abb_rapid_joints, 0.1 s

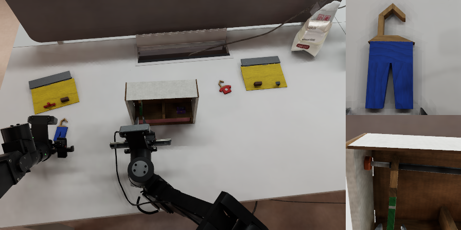R joints 48 148 98 57 48 -4, 518 78 104, 100 -1 4, -1 -100 0, 13. L joints 11 118 75 -7 8 13, 506 362 13, 61 -5 -79, -10 -99 -1, 48. Camera 155 7 756, 50 -3 -87, -8 -100 0
T_ROB_R: MoveAbsJ [47.6,148.5,97.6,56.6,48.2,-4.3], vmax, fine, tool0;
T_ROB_R: g_MoveTo 13.3;
T_ROB_L: MoveAbsJ [11.2,118.4,74.6,-7.4,8.0,13.3], vmax, fine, tool0;
T_ROB_L: g_MoveTo 48.0;

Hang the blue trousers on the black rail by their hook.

T_ROB_R: MoveAbsJ [47.7,148.6,97.7,57.1,48.3,-4.6], vmax, fine, tool0;
T_ROB_R: g_MoveTo 12.6;
T_ROB_L: MoveAbsJ [11.2,119.8,75.6,-6.3,8.4,13.7], vmax, fine, tool0;
T_ROB_L: g_MoveTo 46.7;
